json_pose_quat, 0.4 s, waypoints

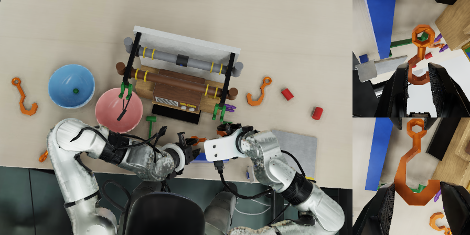R 256 -99 115, 22 39 -89, 88 32 36, 47. L 232 -34 109, 48 -52 -71, 88 31 36, 21. Camera 77 -5 940, 26 3 -97, 13 -99 0
{"right": {"position": [0.256, -0.099, 0.115], "rotation": [0.017, -0.535, -0.813, -0.231], "gripper": 0.047}, "left": {"position": [0.232, -0.034, 0.109], "rotation": [0.377, 0.586, 0.716, -0.055], "gripper": 0.021}}

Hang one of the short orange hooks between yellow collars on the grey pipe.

{"right": {"position": [0.256, -0.099, 0.114], "rotation": [0.016, -0.536, -0.812, -0.230], "gripper": 0.034}, "left": {"position": [0.247, -0.045, 0.090], "rotation": [0.378, 0.588, 0.713, -0.054]}}
